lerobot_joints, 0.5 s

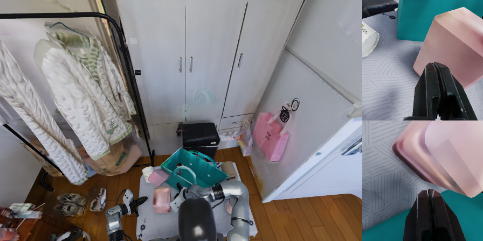R joints -104 -37 81 -26 30 44 33, 235 78 114, 15 52 -84, 70 55 46, 0. L joints -4 55 24 8 -40 27 -79, 243 235 97, 49 -82 -29, -75 -57 33, 0. Camera -68 68 1039, 67 -3 -74, -4 -100 1
{"right_j1.pos": -104.5, "right_j2.pos": -36.8, "right_j3.pos": 80.8, "right_j4.pos": -25.5, "right_j5.pos": 29.8, "right_j6.pos": 44.0, "right_j7.pos": 33.3, "right_grip.pos": 0, "left_j1.pos": -3.6, "left_j2.pos": 55.3, "left_j3.pos": 24.0, "left_j4.pos": 7.9, "left_j5.pos": -40.1, "left_j6.pos": 26.7, "left_j7.pos": -79.0, "left_grip.pos": 0}

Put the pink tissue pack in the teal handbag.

{"right_j1.pos": -102.7, "right_j2.pos": -35.4, "right_j3.pos": 84.3, "right_j4.pos": -25.8, "right_j5.pos": 22.4, "right_j6.pos": 43.0, "right_j7.pos": 34.5, "right_grip.pos": 0, "left_j1.pos": -5.2, "left_j2.pos": 58.2, "left_j3.pos": 20.1, "left_j4.pos": 11.3, "left_j5.pos": -41.3, "left_j6.pos": 24.5, "left_j7.pos": -80.9, "left_grip.pos": 0}
